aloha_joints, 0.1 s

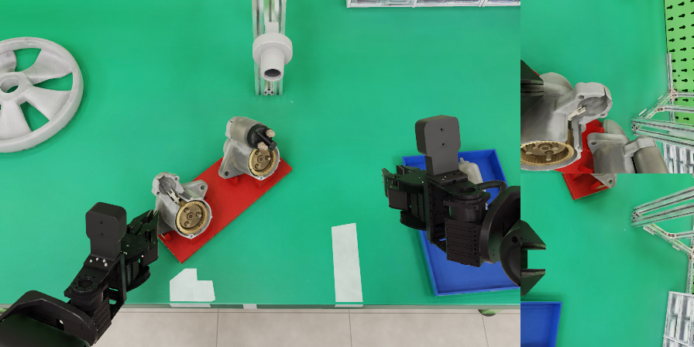R joints -25 -47 33 -110 -79 51 -36, 532 -200 148, 69 20 -70, 26 -96 -2, 20. L joints 15 25 -6 -120 27 41 7, 473 218 82, 84 -19 -51, -22 -98 0, 6. Camera 155 3 885, 46 3 -89, 2 -100 -2
[0.261, 0.438, -0.112, -2.086, 0.474, 0.724, 0.129, 0.05, -0.428, -0.820, 0.577, -1.916, -1.386, 0.886, -0.630, 0.19]

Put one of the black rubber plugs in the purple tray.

[0.261, 0.438, -0.112, -2.086, 0.474, 0.724, 0.129, 0.04, -0.377, -0.882, 0.549, -1.811, -1.349, 0.826, -0.554, 0.09]
